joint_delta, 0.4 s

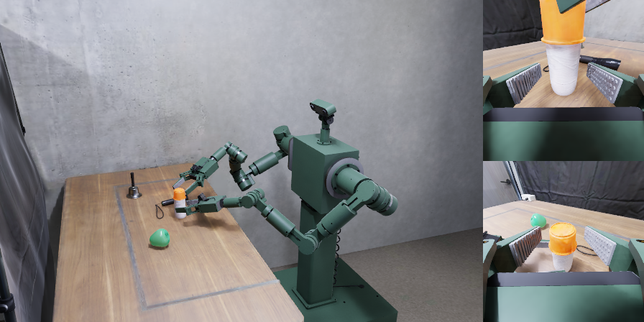R joints 156 -91 44 89 19 -70 -149, 721 -96 130, 81 46 -36, 49 -87 0, 73. L joints -125 -110 133 -82 -6 47 -5, 720 -82 54, 65 -71 -28, -74 -68 0, 75. Torso joints 0. Base. Camera 1087 1633 906, -33 -88 -34, -93 36 0

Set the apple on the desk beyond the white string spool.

R509505508528510466503513 L509515504443499541493510 B500500500
